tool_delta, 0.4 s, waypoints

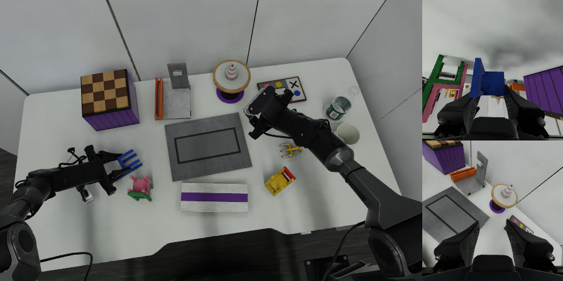R 125 683 366, -39 68 62, 64 -29 71, 53. L -268 796 237, 63 64 43, -56 0 83, 46. Camera 860, 0 93 37, 100 0 0

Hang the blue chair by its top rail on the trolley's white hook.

R500500500 L493499495501499501494
